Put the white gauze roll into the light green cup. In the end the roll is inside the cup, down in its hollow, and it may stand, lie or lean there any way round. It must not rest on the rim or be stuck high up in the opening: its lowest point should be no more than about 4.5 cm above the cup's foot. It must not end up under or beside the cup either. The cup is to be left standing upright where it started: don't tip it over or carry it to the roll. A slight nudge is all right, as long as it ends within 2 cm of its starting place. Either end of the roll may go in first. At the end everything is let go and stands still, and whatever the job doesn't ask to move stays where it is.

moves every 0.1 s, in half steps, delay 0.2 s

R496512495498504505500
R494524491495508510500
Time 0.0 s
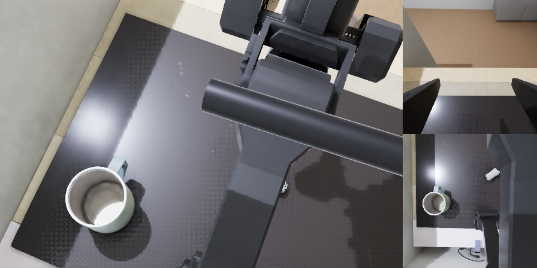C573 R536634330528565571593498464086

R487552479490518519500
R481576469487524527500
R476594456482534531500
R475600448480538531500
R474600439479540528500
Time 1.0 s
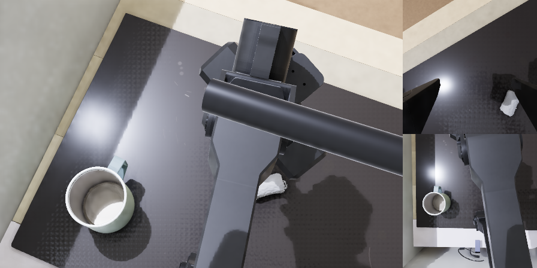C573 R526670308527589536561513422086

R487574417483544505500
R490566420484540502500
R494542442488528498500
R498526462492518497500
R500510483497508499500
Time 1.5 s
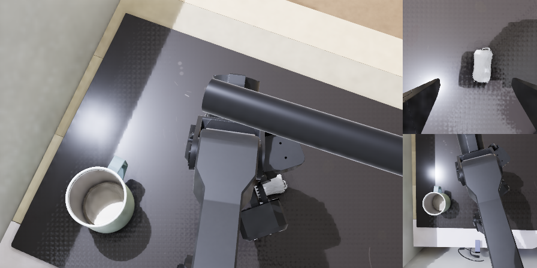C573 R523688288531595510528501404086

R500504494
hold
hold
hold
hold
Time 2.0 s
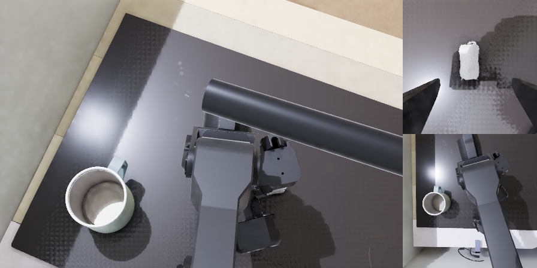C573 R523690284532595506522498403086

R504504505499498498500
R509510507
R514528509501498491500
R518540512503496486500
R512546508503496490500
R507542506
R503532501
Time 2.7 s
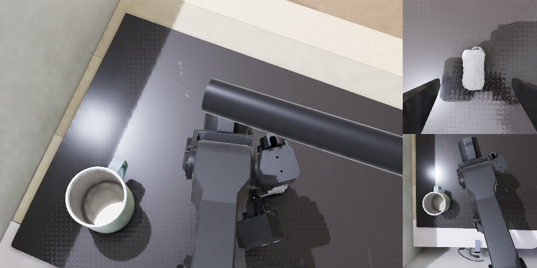C573 R525696286537592508525498403086

R502522499
R502510499
hold
hold
hold
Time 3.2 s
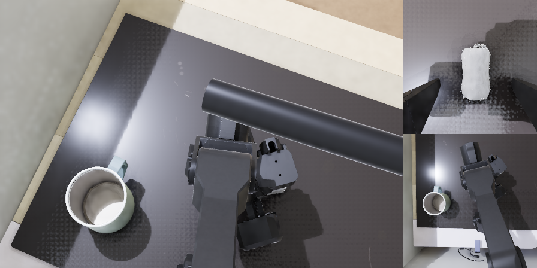C573 R526702286538592508525498403086

R500500500500500500460
R500500500500500500460
R500500500500500500460
R500500500500500500476
R500500500500500500492
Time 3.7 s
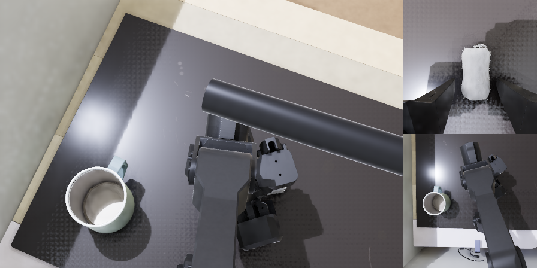C573 R526702286538592508525498403041

R500500500500500500493
R500500500500500500495
R500500500500500500495
R500500500500500500495
R500500500500500500505
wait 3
R499486503499500503500
R498474507497500508500
R485446517496494517500
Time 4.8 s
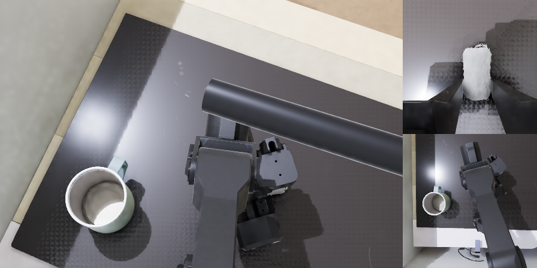C573 R526702287538592508525499403030

R471424520492490524500
R445412524495484530500
R423416522494478533500
R404426518494474533500
R397434511491472532500
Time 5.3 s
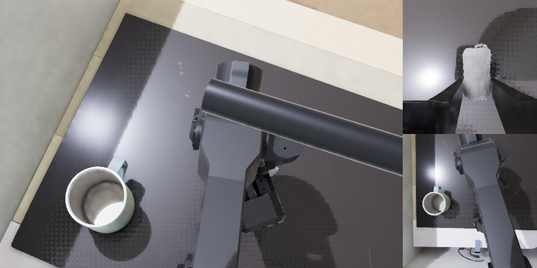C573 R518686291520598506533499406030

R390446498489470528500
R386454489489470528500
R385464476484472526500
R388470467482470524500
R390478451480470521500
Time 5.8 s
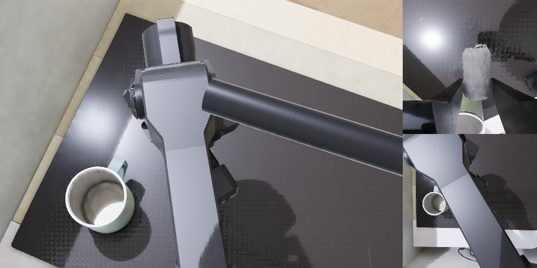C573 R491671292493600499555503417030

R393482441479470519500
R409490437478472515500
R421494436479476513500
R447498452485484506500
R468498468491490504500
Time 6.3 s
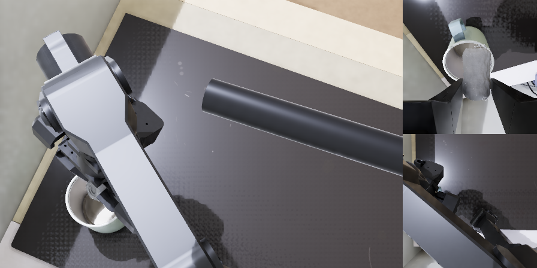C573 R466667279480596478574500433030

R489500487496496501500
R496500495
hold
hold
R496506501
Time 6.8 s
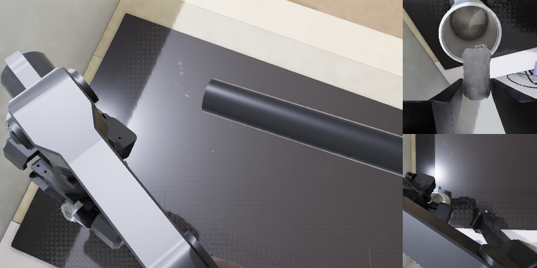C573 R460666273480594471578498437030

R493512503
R493530505
R496546506
R500560506
R506564509
R507558508
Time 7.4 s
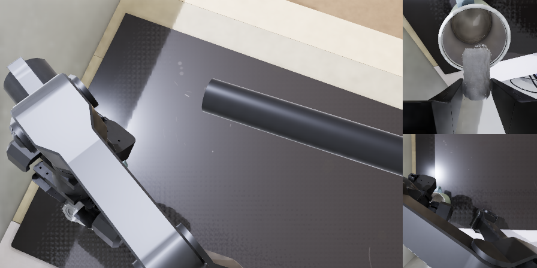C573 R459673274480594471578497437030

R505548507
R504538505
R503534503
R503526503
R501522502
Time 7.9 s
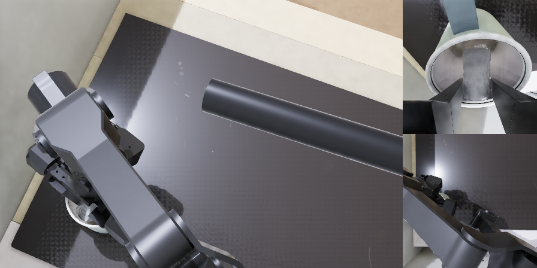C573 R460686275480594471578497437030

R501512502
hold
hold
hold
R500500500500498500514
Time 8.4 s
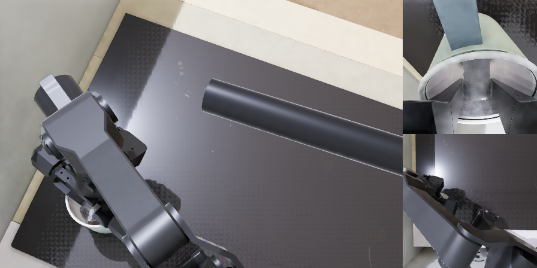C573 R461689276480594471578498437030

R500500500500498500511
R498500501500500500506
hold
hold
hold
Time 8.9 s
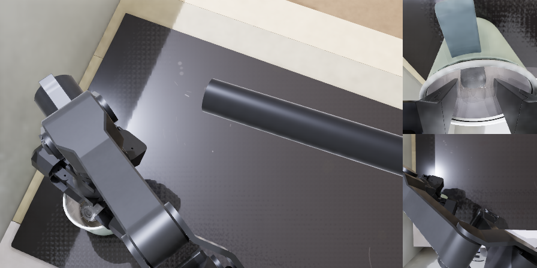C573 R461689276480594471578498438042

hold
R503488501
R503478501
R504450505
R505430507
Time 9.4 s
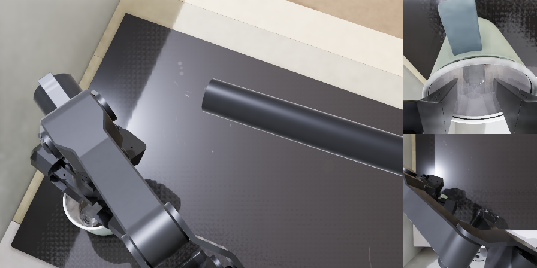C573 R461688276480594471578498437042

R506418509
R506418509
R505438507
R503460503
R503484501
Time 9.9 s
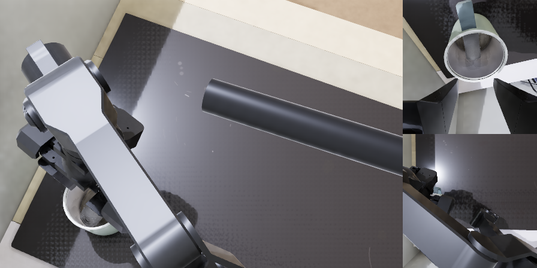C573 R462670278480593471578498437042

R501496502
hold
hold
hold
hold
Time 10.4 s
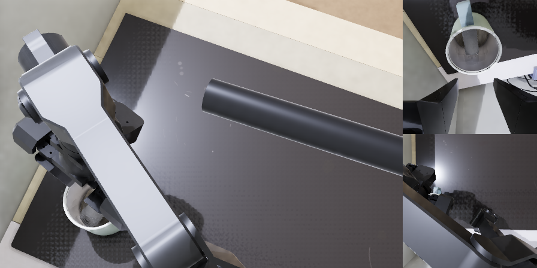C573 R462667278480593471578497438042

hold
hold
hold
hold
hold
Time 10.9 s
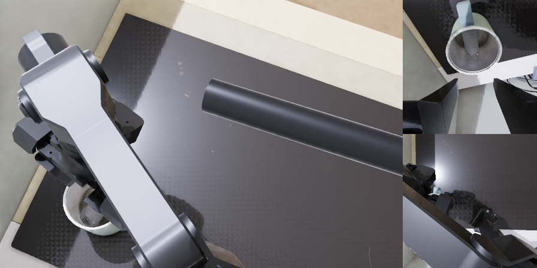C573 R462667278480593471578497438042

hold
hold
hold
hold
hold
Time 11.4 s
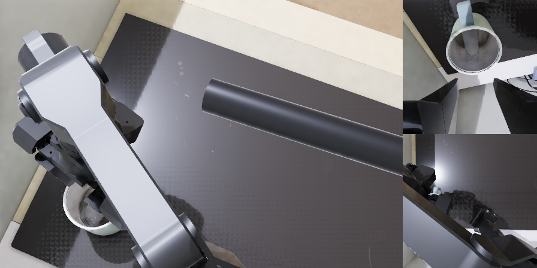C573 R462667278480594471578497438042

done
